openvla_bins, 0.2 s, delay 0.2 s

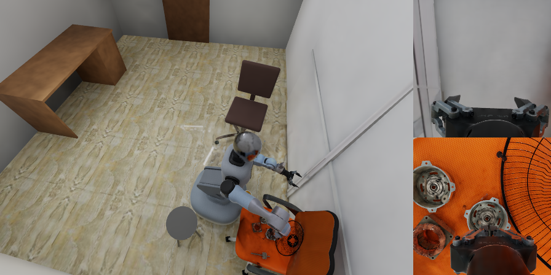R 513 795 1552, -2 60 80, 72 56 -41, 5. L 807 388 1660, 83 55 -9, -51 70 -49, 103. Camera 1760, 0 -56 -83

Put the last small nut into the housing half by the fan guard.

129 127 128 128 128 128 50 128 128 128 128 128 128 255
